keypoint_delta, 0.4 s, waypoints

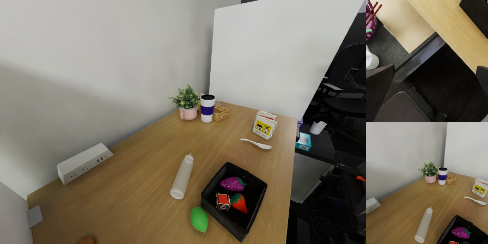R 334 286 68, -48 87 -8, -16 0 99, 86. Camera 652, -2 53 85, 100 4 0

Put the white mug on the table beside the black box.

R559509427534497474473495454
